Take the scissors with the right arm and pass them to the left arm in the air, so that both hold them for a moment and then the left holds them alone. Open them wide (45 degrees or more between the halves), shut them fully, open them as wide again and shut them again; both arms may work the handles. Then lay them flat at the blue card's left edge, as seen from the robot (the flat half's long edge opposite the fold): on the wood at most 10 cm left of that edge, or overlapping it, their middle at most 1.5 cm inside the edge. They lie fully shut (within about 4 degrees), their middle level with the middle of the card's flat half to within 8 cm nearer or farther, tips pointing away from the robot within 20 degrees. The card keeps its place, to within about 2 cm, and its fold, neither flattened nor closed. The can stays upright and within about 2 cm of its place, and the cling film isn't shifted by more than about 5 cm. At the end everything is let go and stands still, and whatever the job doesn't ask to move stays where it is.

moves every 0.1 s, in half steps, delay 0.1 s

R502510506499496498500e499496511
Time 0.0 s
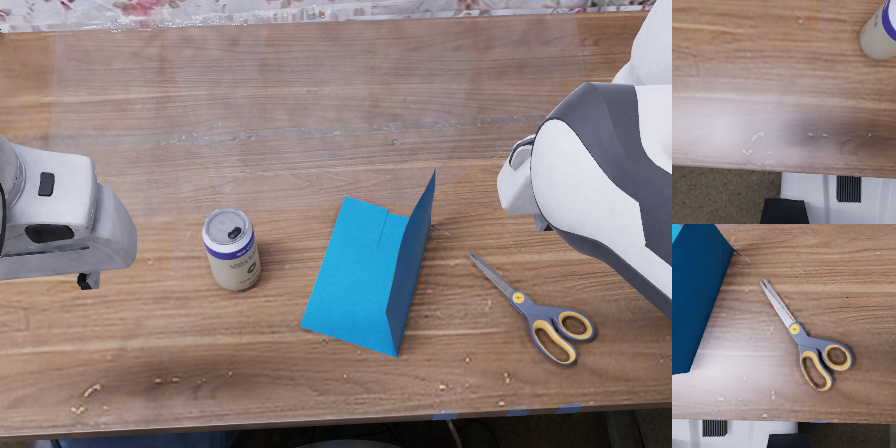C556 R559631342497600504600502507079e569548226 L431635326500600501599500512079e445548211

R510538518497488497500e499482543
R521580534495476494500e497468589
R532620544491466492500e495462630
R536642540488458492500e495468654
R536648527488454492500e494482663
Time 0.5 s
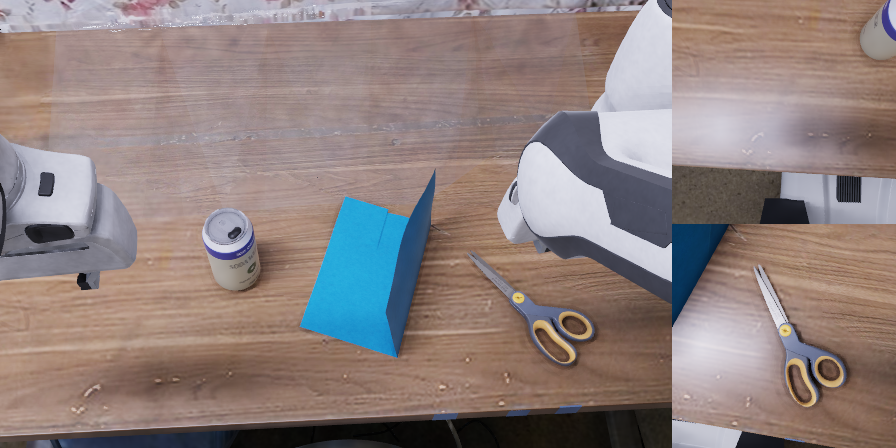C556 R563649348502600498596499527079e568543243 L431635326500600501599500512079e445548211

R534644513488454495500e495498654
R528630499489458496500e493510637
R523604493490468498500e494516607
R513562494496480498500e496514564
R504520499499492498500e500506521
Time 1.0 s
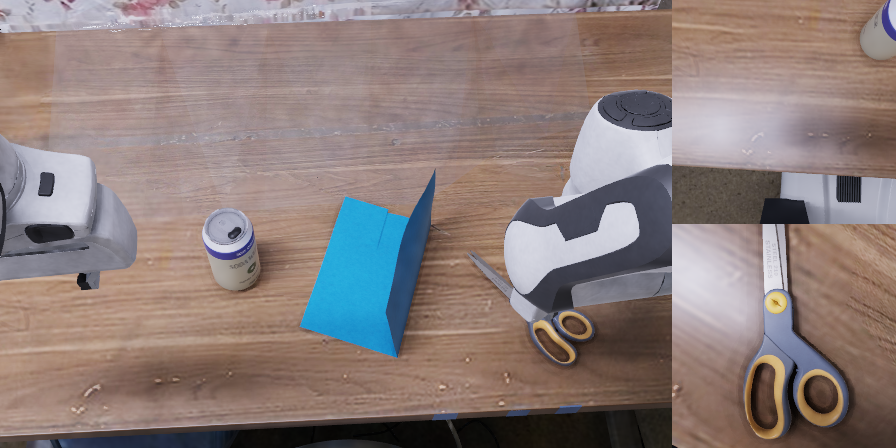C556 R570682348508599489581500559079e567543276 L431635326500600501599500512079e445548211

hold
hold
hold
hold
hold
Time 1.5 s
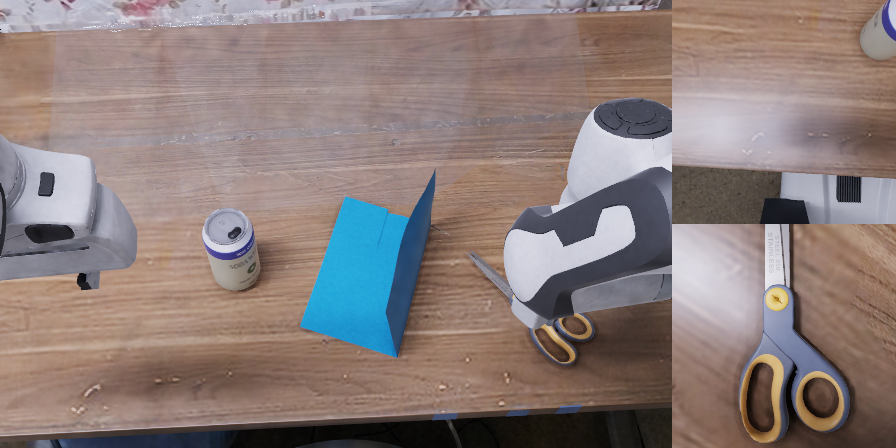C556 R571683348508599489579500561079e567544280 L431635326500600501599500512079e445548211

R489524515500500500469
R478550527500500500469
R470568536500500500482
R469566534
R475552532501500502506
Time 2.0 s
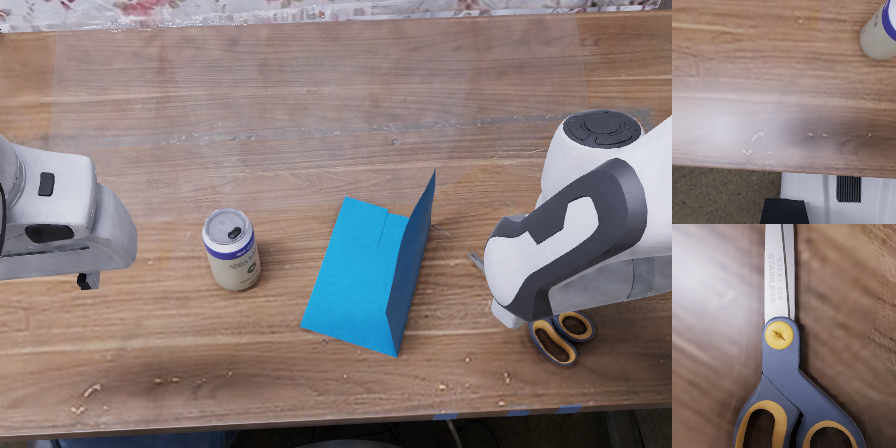C556 R567691352509599488579500561042e565548290 L431635326500600501599500512079e445548211

R478546527
R484536519
R489528512
R492524506
R497526505
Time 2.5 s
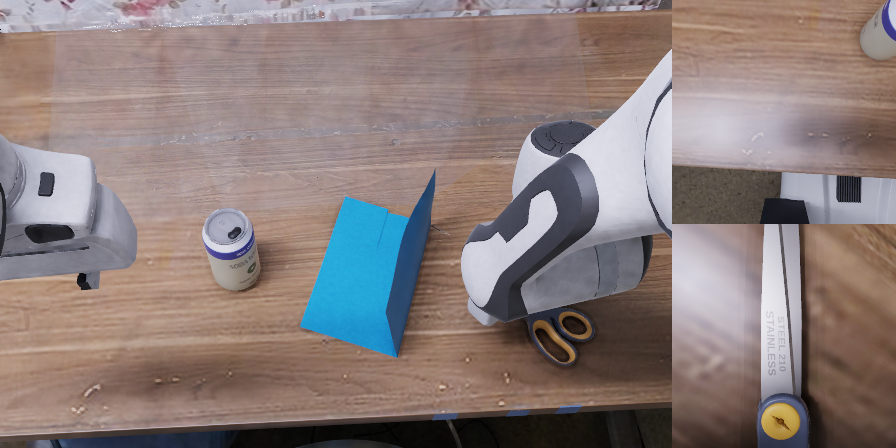C556 R562702358508599489579500561047e563555303 L431635326500600501599500512079e445548211

R497520505
R498514504
R498512501
R501516502
R501518502
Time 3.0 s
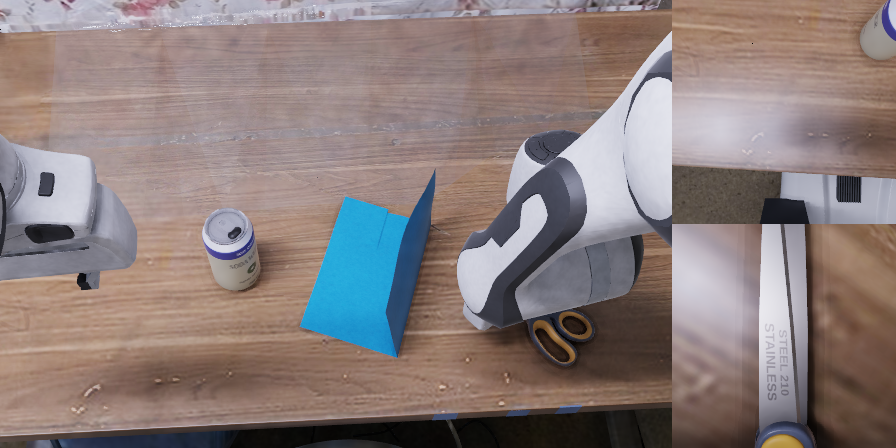C556 R561706358508599489579501561047e562558307 L431635326500600501599500512079e445548211

R500516503
R500510503
R500504503
hold
hold
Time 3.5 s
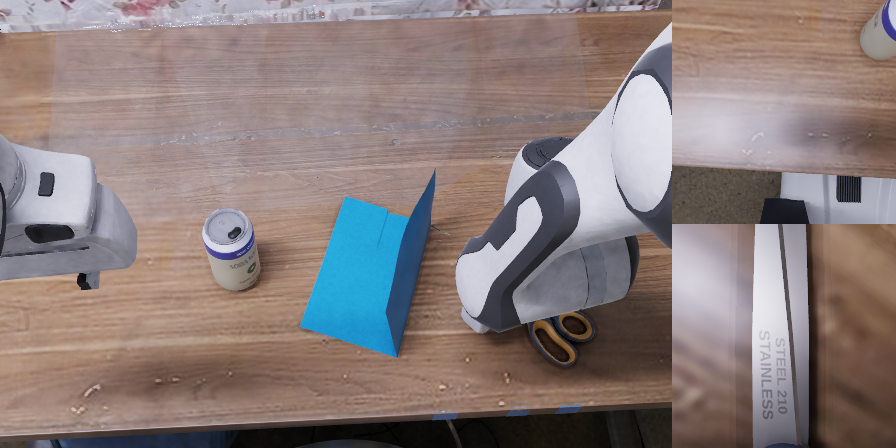C556 R561709359508599489579501561047e562560309 L431635326500600501599500512079e445548211

hold
R500500500502500499460
R502500499500500500460
R502500499500500500467
R502500499500500500477
R502500499500500500477
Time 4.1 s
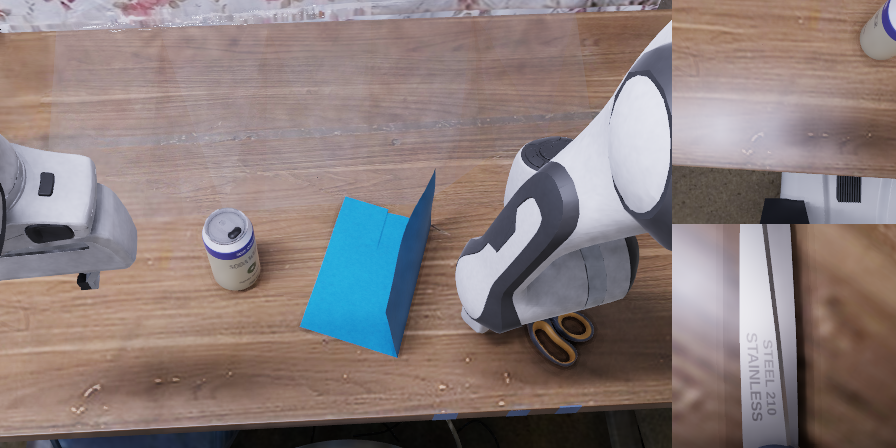C556 R562709359508599489579500561023e561559309 L431635326500600501599500512079e445548212

R502500499500500500477
R499472498498500501490 L520500512505498493471
R497444500498502504490 L542502522507498486471
R487422506495508512490 L557504530509498482485
R480424507491512518490 L553504531509498482507
R475436508490514522490 L550500531510496484505
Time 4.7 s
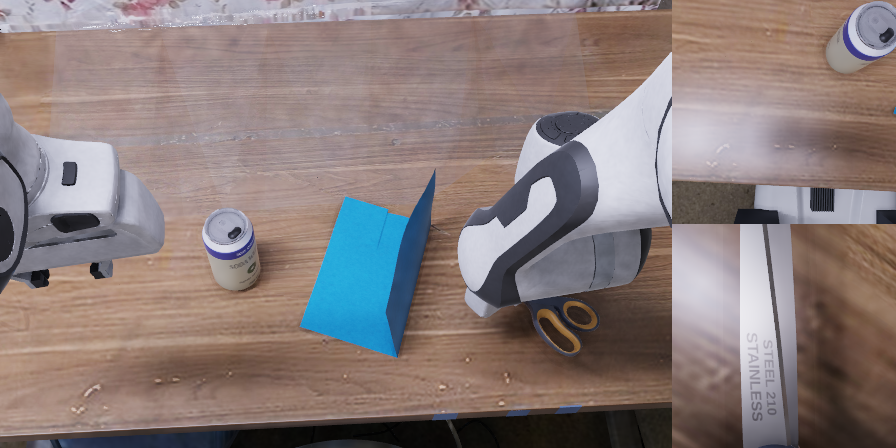C556 R560698359503599487582505558023e564553301 L440635330509599505599491513047e443548213

R475434511491514523490 L550500528510498484500
R472430511492516525490 L552504530510498484500
R472430511489516525490 L552504530509498482500
R471432509489516525490 L550504528509498482500
R471432512489516525490 L552502530509498482500
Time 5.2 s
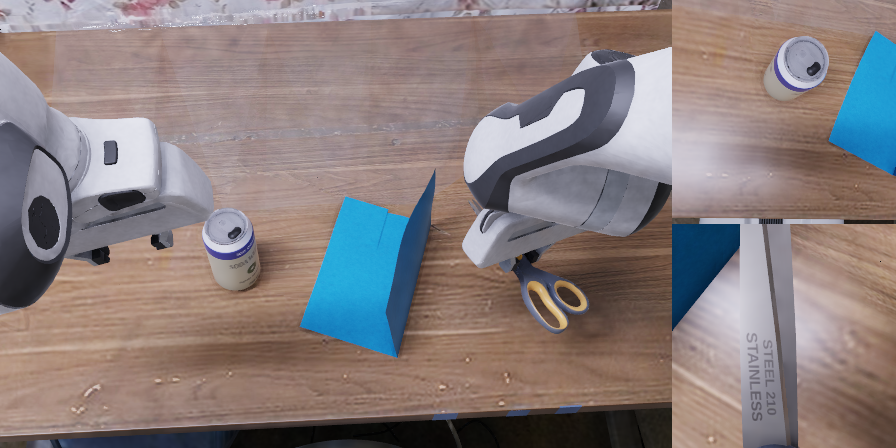C556 R554682361481596480586527544023e566548290 L452635337523596514596475514050e439546218

R471432512492516525490 L550502531510496484500
R468436512491514523490 L550502531510498484500
R462444517493512522490 L552502530510498484500
R457450518493512519490 L552502530509498482500
R450458521493512516490 L552502530509498482500
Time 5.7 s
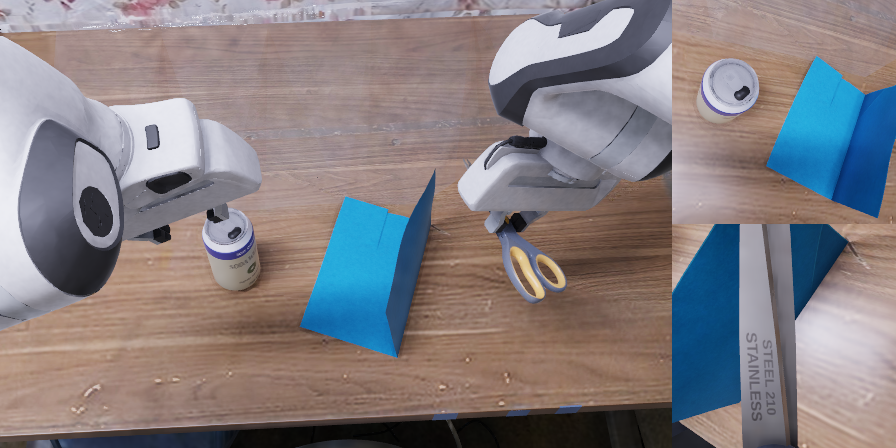C556 R546667364459588477583547530023e566546284 L465635344536591522591460514050e436544225

R444464521495510515490 L550502531509498482500
R438470526496508514490 L550502531510496484500
R437474528495508512490 L552504530510496484500
R435478529495508512490 L552502530510498484500
R434476530495508512490 L550502531511498482500
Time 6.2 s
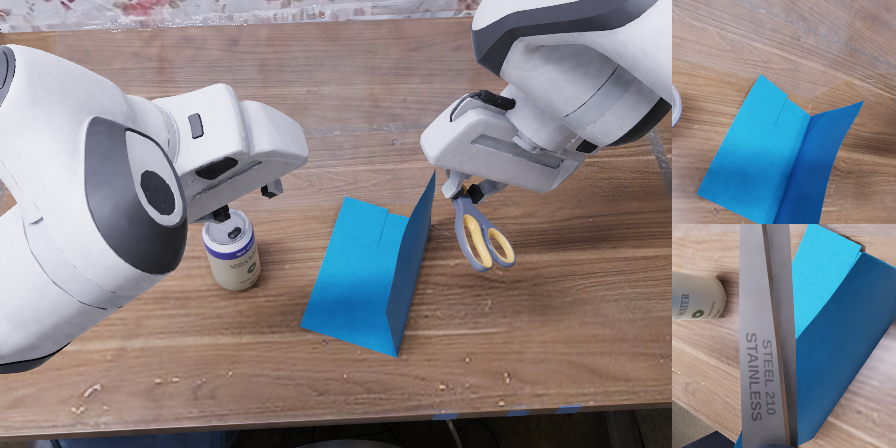C556 R532659370447581477579558520023e565546286 L479635351548582530584447513050e435542234

R435476529495508512490 L548502532511498482500
R435476529495508512490 L552504530510498484500
R437474528495508512490 L550504531508498485500
R435474526496508511490 L550502531508496485500
R460482515498504507490 L528504518505498490500
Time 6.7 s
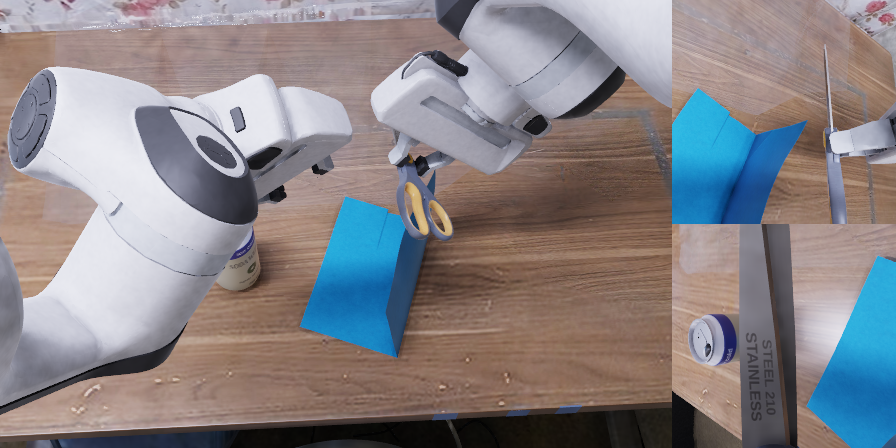C556 R517654377437574478574566511023e563548290 L491635359559572538575434509050e437541245

R465484511498502507490 L523508515505498493500
R466484513497504505490 L520510517503498495500
R458480515498504507490 L530512519503500495500
R474486509 L519510513
R483488501 L508508509
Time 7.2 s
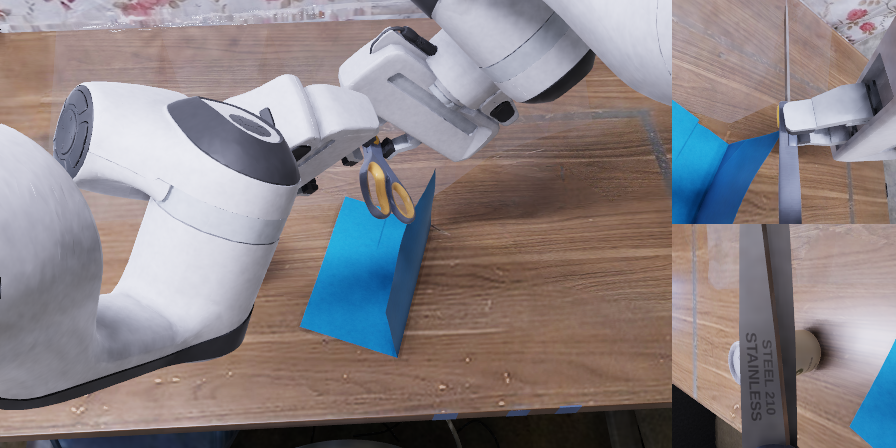C556 R508650380432571479571570508023e562549292 L498638363562567540571430508050e442542252

R484484500 L508510506
R479480500 L512514508
R482480500 L512510508
R486486499 L509508508
R487486500 L508508506
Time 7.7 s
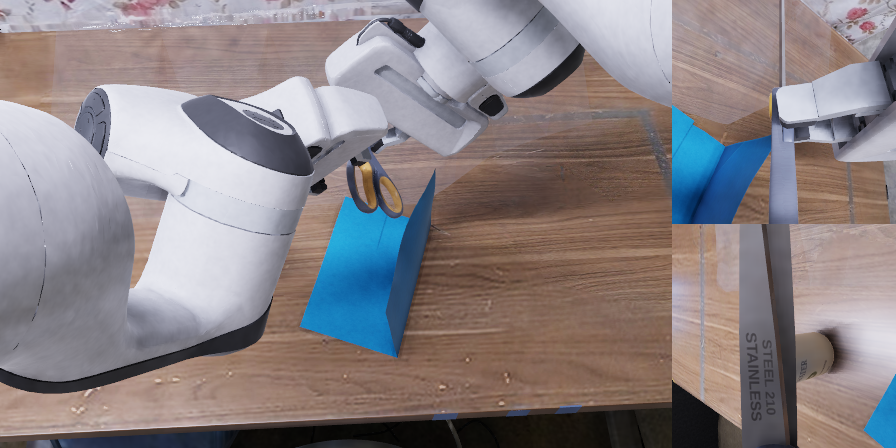C556 R505647380432571479571570508023e561548291 L500640364562567540571430508050e444542255

R484484500 L511510507
R484484500 L510508505
R489488499 L505504503
R494492500
R497494500
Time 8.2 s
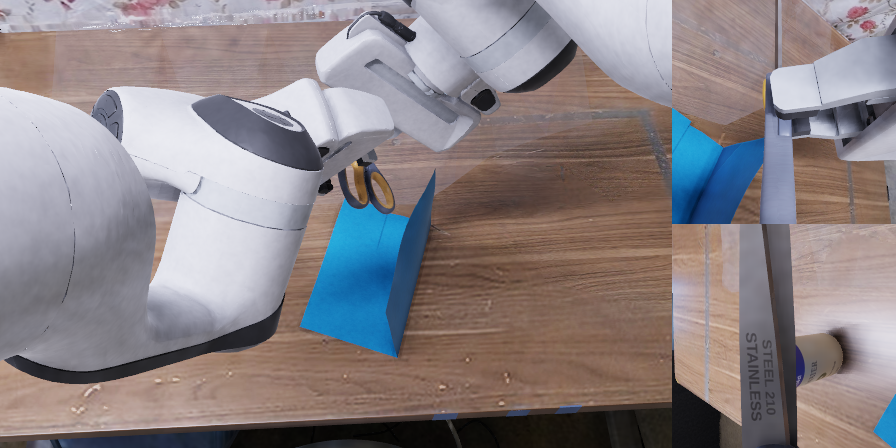C556 R502646380432571479571570508023e561548290 L502641365562567540571430508050e446542257

R497494500
R499496498
hold
hold
hold
L500500500502500499460
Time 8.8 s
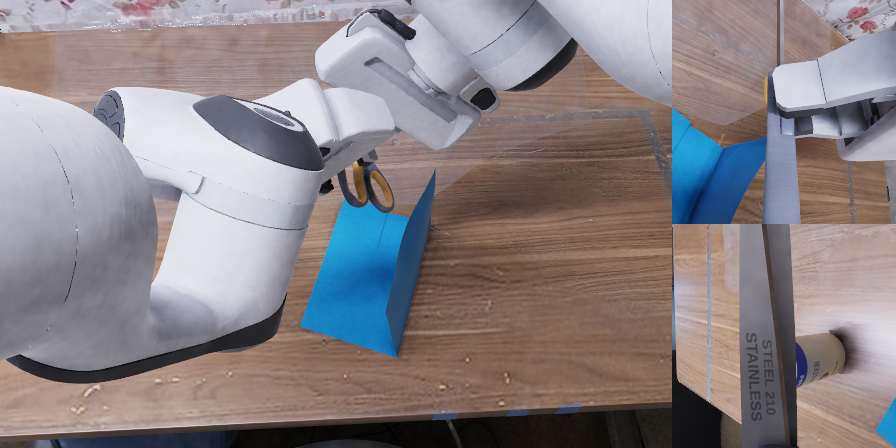C556 R502645380432570479570570508023e561548290 L502641365562567540571430508050e446542257

L500500500502500499460
L500500500500500500466
L500500500500500500488
L500500500500500500489
L500500500500500500489
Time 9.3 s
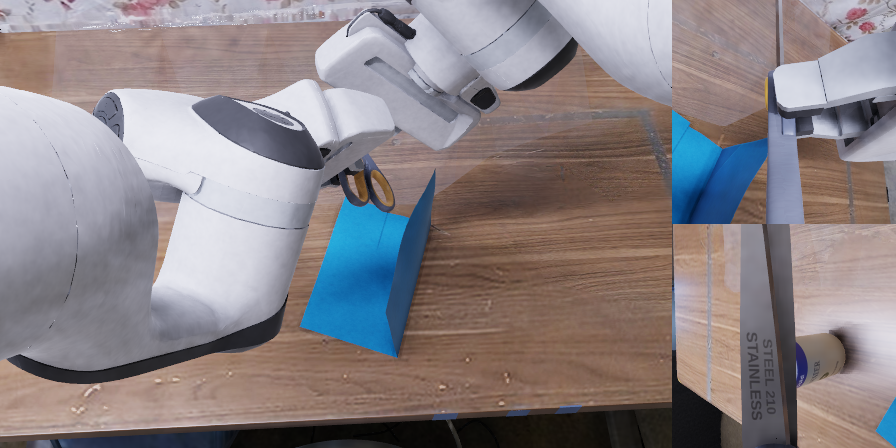C556 R502645380432570479570571508023e561548290 L502641365562567541571429507012e446542257

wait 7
R500500500498500501526
R500500500498500501526
R500500500498500501526
R501502504500500500507
hold
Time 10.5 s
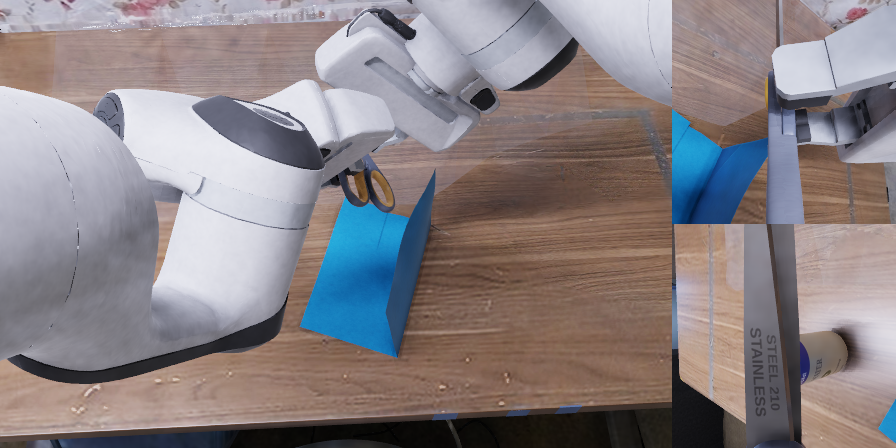C556 R502645379432570478570571508050e561548290 L502641365562567541571430507012e446542257

hold
hold
R503490503502508512500 L494496502501500489490
R502480506503514521500 L488492502502500477490
R507478502505518527500 L481490503504500471490
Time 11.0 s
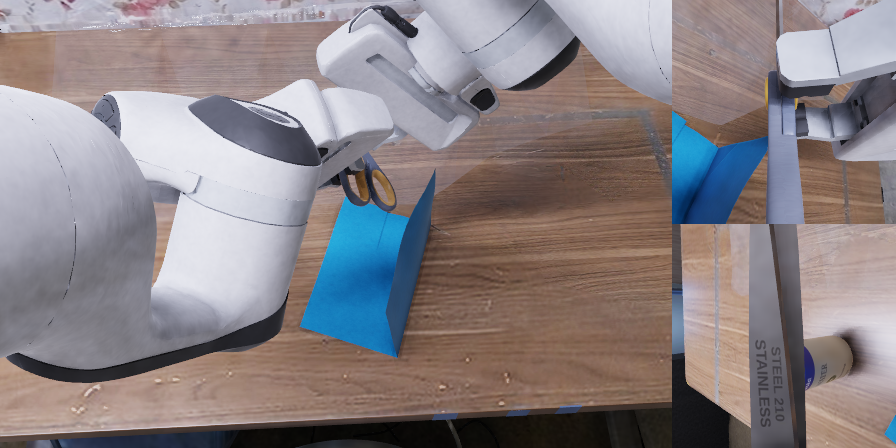C556 R502644380430568480569572507050e561548290 L502641365564566541569428508012e446542257

R505482496505516527500 L480490498505500472490
R505490493505516527500 L485490497505500472490
R512496492503516529500 L486490499504500473490
R517498489503516529500 L484490500502500472490
R517494489505516527500 L486490499502500472490
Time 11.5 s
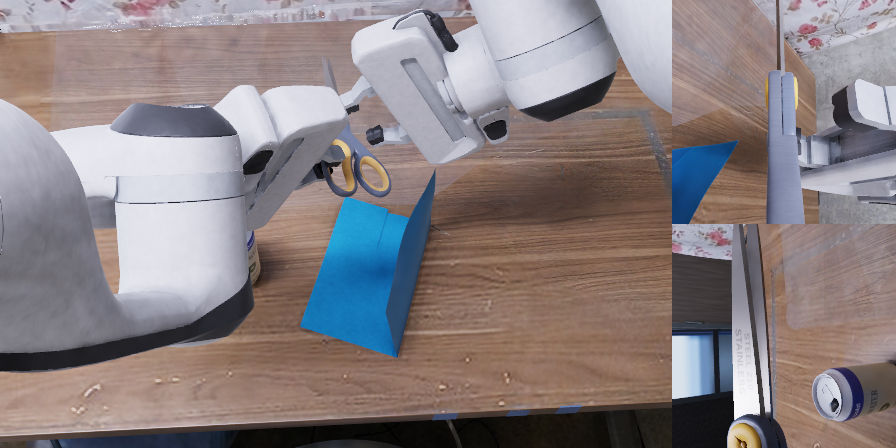C556 R504641381413550494550587500050e563547287 L498639366578546543549413506012e443542257

R513492481505516527500 L483492499505500472490
R512490477505516527500 L484494500504500473490
R511490467505516527500 L486494502504500473490
R510486465505516527500 L487492500504502473490
R499482462504516526500 L487492500504500473490
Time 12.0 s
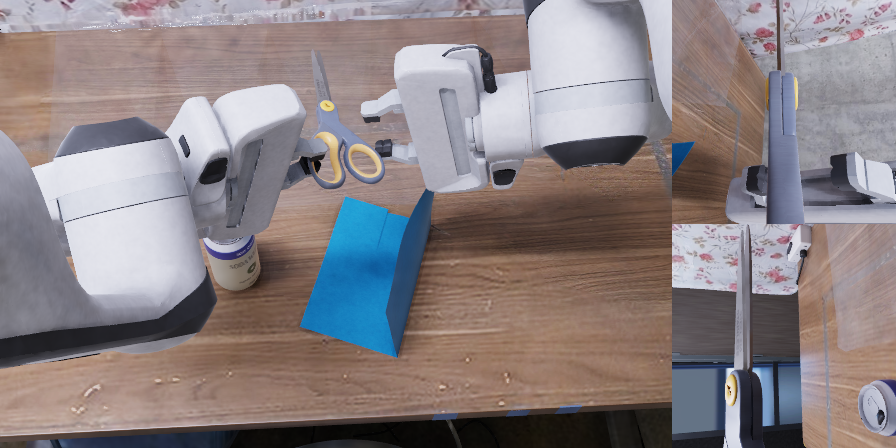C556 R507639376404524510524597498050e564545283 L494636366587523544524403503012e441542259

R493482467504514523500 L487494500503500476490
R491486474503510519500 L492496499501500483490
R490490482502508514500 L494496500502500487490
R490492485501506510500 L494496500502500490490
R490492485501506507500 L494498500502500490490
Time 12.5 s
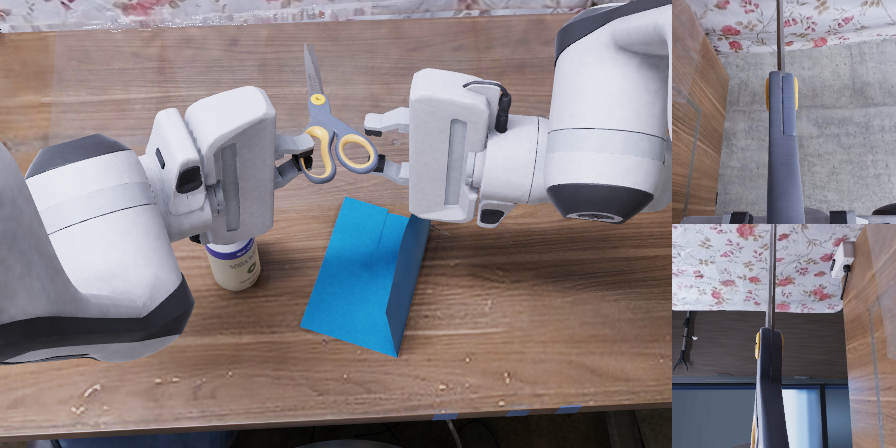C556 R506636369402508519508600499050e564544278 L492635366589509544509400501012e442543262

R491490487501506507500 L494500500501500492490
R492492488502506509500 L494498500501500492490
R491494487502504509500 L496498498501500492490
R492494488501504507500 L496498498501500492490
R495494494
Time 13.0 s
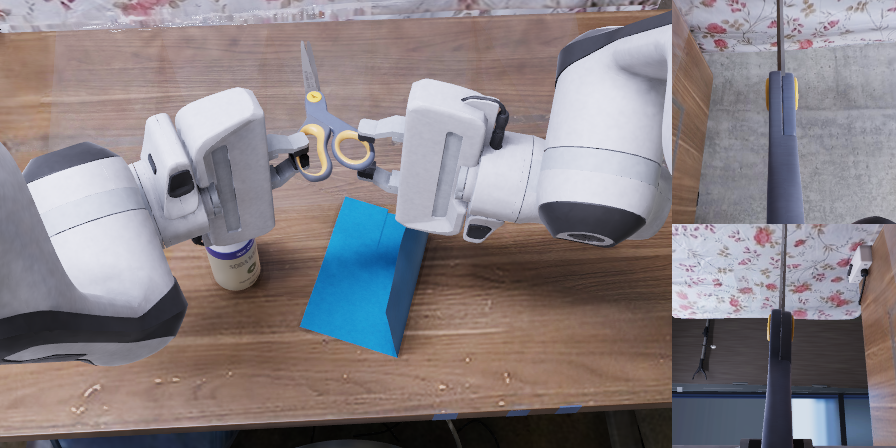C556 R504634366403501523501600500050e563543276 L491634367590501544501400500012e442544264

R497496497
hold
hold
R499500498500500500460
R499500498500500500460
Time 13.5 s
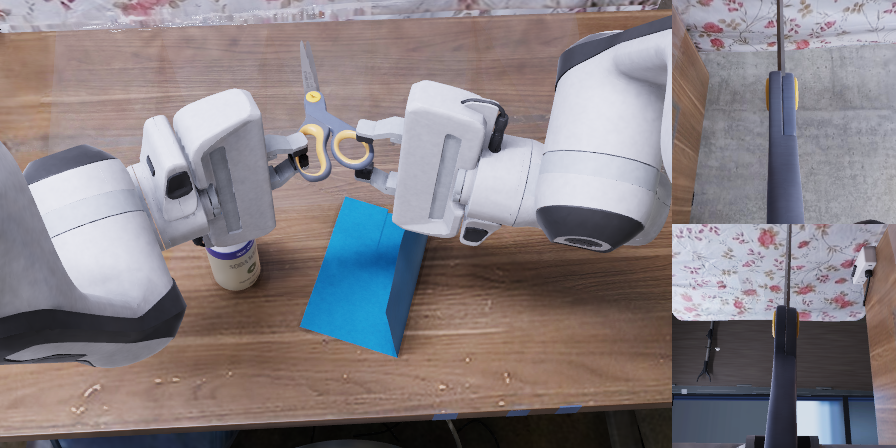C556 R503634366403500524500600500042e563543275 L491634366590500544500400500012e442544265

R500500500500500500466
R500500500500500500487
R500500500500500500490
R500500500500500500490
R500500500500500500490
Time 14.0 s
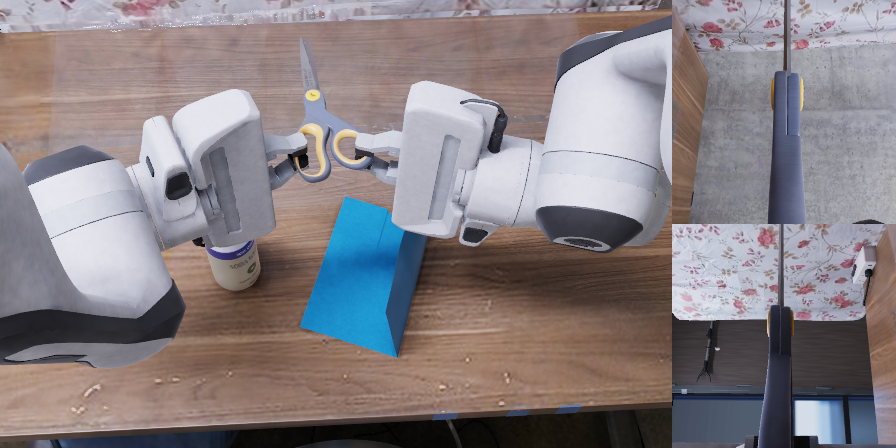C556 R503634366403500524500600500010e563543276 L491634366590500544500400500012e443544266

R510500505500486500490 L491500502500514500490
R518500511500474500490 L484500503500528500490
R525500523500462500490 L475502508498540501490
R526504528500460500490 L475504514498540501490
R516502515500474500490 L485502507498524501490
R513502515500478500490 L488502508498522501490
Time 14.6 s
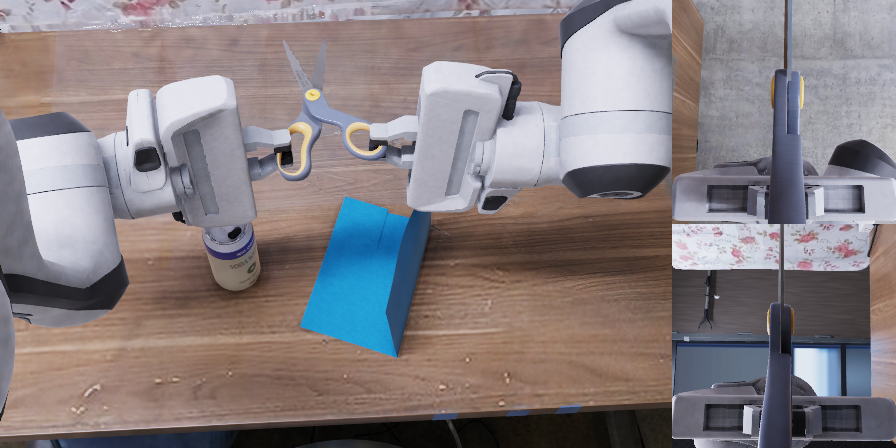C556 R507634368400500502500600500010e566546286 L487634367598500522500400500012e444546274

R513502510500476500490 L490500503498524501490
R516500518500472500490 L484500509500528500490
R511502517498484501490 L491504511500516500490
R509502508499488498490 L493504504498512501490
R510500505500484500490 L493500504498516501490
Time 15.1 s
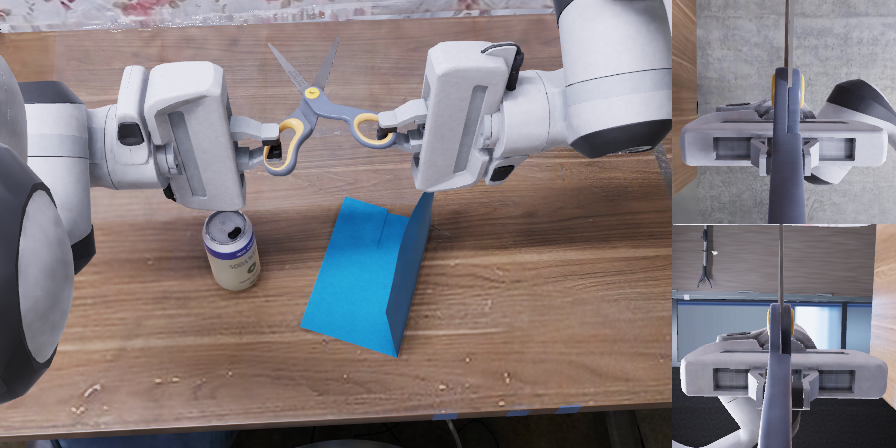C556 R509634372401500483500600500010e569551296 L484634369600499503499400500012e446551283

R509500513500480500490 L489500509500520503490
R511504517498480501490 L489504512500520503490
R509504511498484501490 L492504506498514501490
R507500505500492500490 L497502503500508500490
R504502502
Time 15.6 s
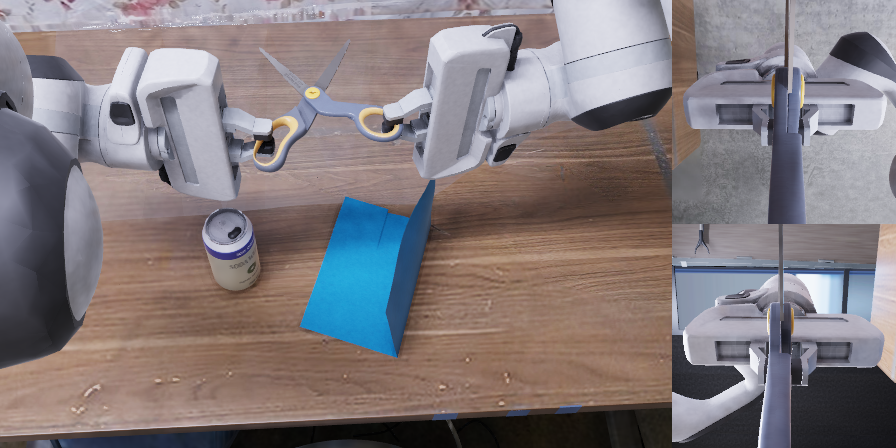C556 R511633374405500470499600500010e570554302 L482634370600500490500400500012e447554289

R504502499
R504502499
hold
hold
R497500490499516498490 L507502496498484501490
R490500479499532498490 L513502491498468501490
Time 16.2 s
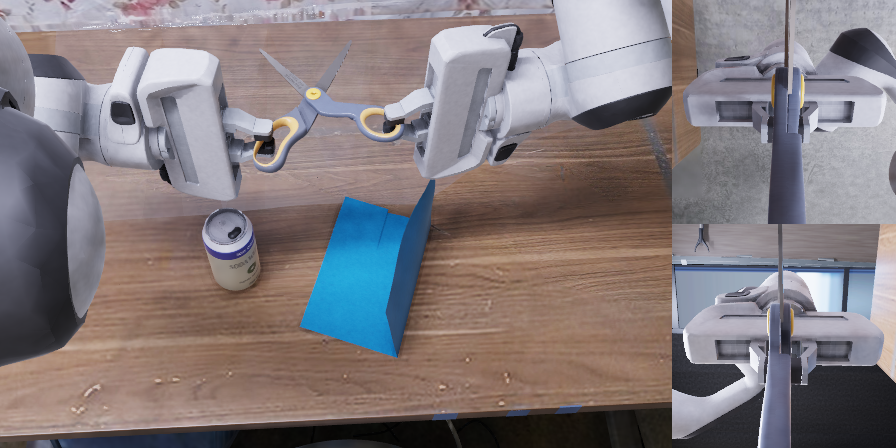C556 R511634374404500471500600500010e570554301 L482634370600500491500400500012e446554287

R481498469500542500490 L523498483500456500490
R478498468500542500490 L526496481500456500490
R476500478500540500490 L525498489500458500490
R476502478500540500490 L528500489500460500490
R477500483500534500490 L523498493500466500490
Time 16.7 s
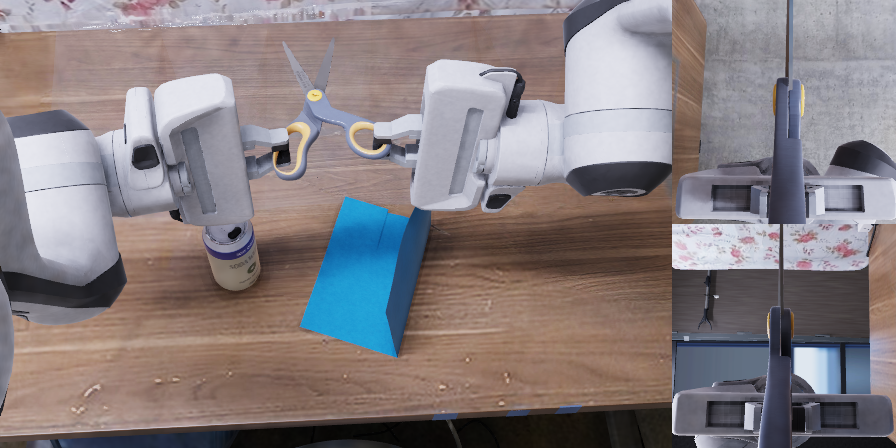C556 R507634368400500505500600500010e566546285 L487634367597501526501400500012e444546273

R477500485500530500490 L522500495500470500490
R481500490500520500490 L516500497502478499490
R485500492500516500490 L513500497500482500490
R490500495500508500490 L509500498500490500490
R493498498500506500490 L506498498
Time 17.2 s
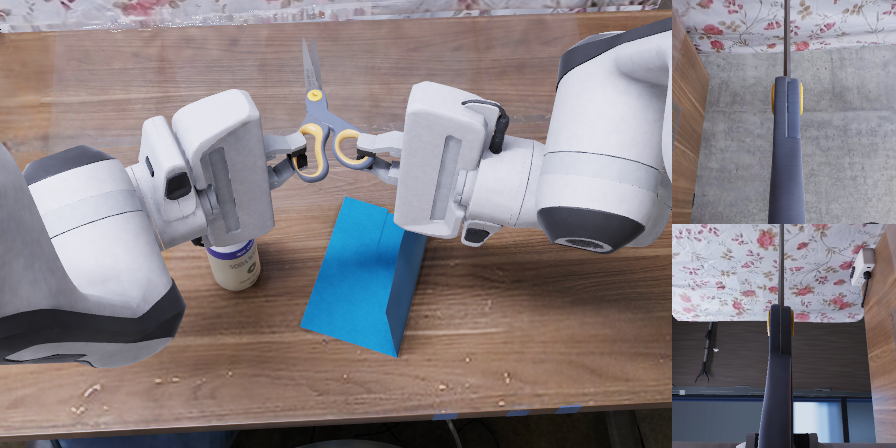C556 R504634366403500525500600500010e563543276 L491634367589500545500400500012e442544265

R505500506500486500490 L494500500499516498490
R516500513500468500490 L483500501499532498490
R524500525498456501490 L472500508499544498490
R526502530498458501490 L472502511500542500490
R520502527498458501490 L477500509500542500490
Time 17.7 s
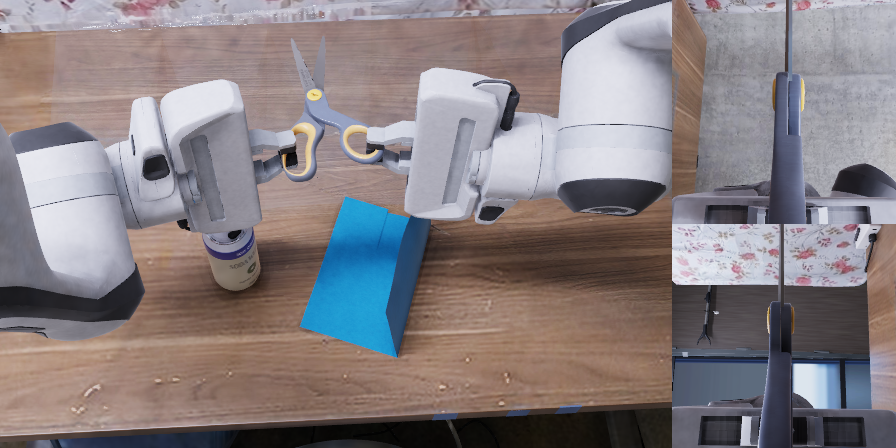C556 R507634368400500505500600500010e566546284 L488634367597500525500400500012e443546272

R519500526500458500490 L478498511499540498490
R517502530500458500490 L478500514499540498490
R515502530500458500490 L479500515500540500490
R508500519498476501490 L488498510498524501490
R502500509498492501490 L497498505498508501490
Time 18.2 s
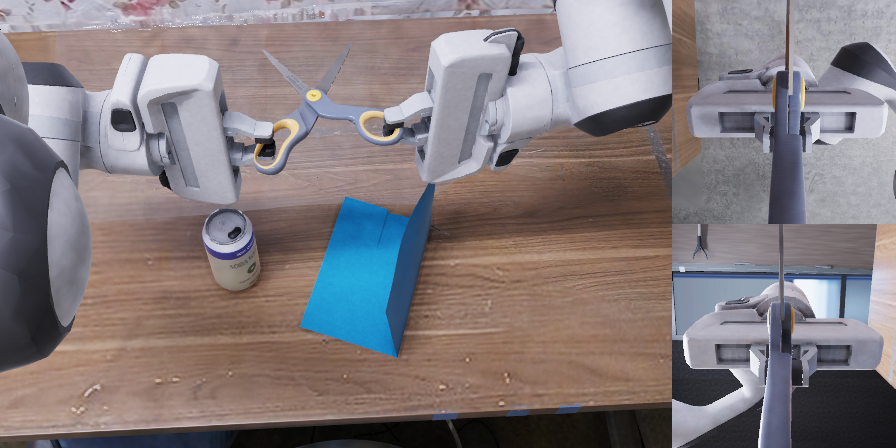C556 R511634374405500470500600500010e570553300 L482634370600500491500400500012e446553287

R494500487500518500490 L511498491499482498490
R486500478500532500490 L517498486500468500490
R481500469500542500490 L524498482500458500490
R480500470500542500490 L525498484500458500490
R486500486500526500490 L518500493500474500490
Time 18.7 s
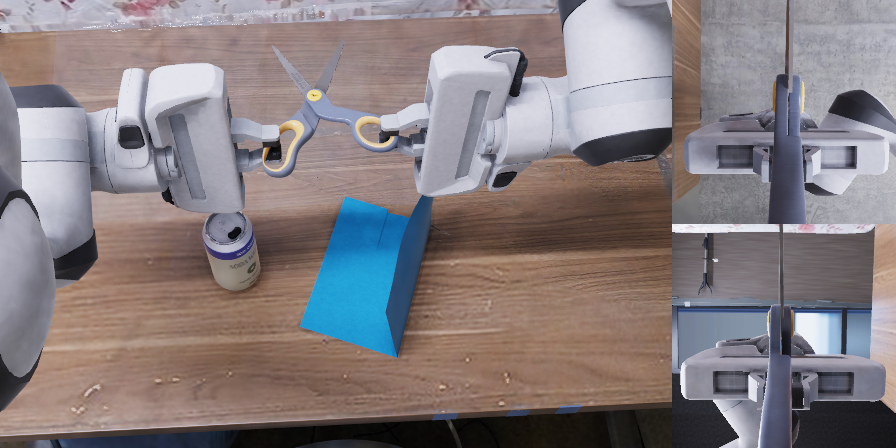C556 R509634371400500490500600500010e568549293 L485634368599500511500400500012e445549280

R486500486500522500490 L515500493500478500490
R484498493500522500490 L514498498500476500490
R483502486500526500490 L519500494500472500490
R488498486500514500490 L513498491500484500490
R488500495500512500490 L509498498500488500490
